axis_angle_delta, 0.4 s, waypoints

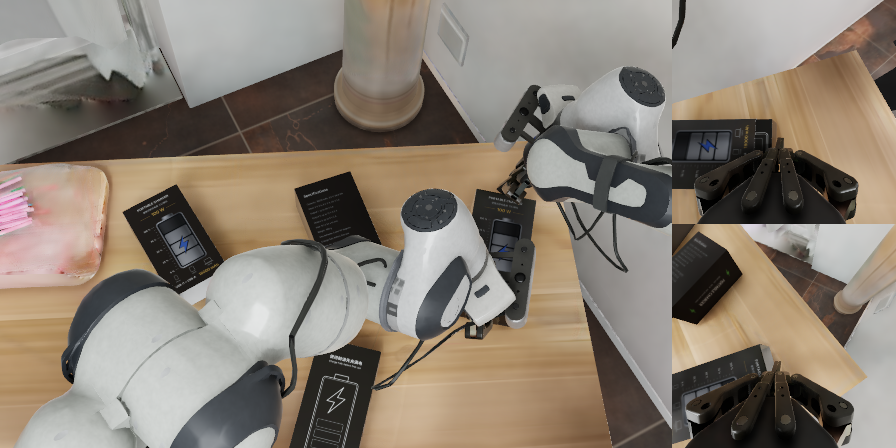R 655 -305 58, 11 32 -94, 84 -53 -8, 0. L 426 -256 54, -7 -36 -93, -97 24 -2, 0. Camera -31 -9 1274, 46 -1 -89, -2 -100 0

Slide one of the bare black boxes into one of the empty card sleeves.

right position: -2.4 0.5 0.3; rotation: 0.46 0.67 -0.58 1.8; gripper: 0.0
left position: 2.1 0.3 -0.4; rotation: 0.79 -0.51 -0.33 2.7; gripper: 0.0
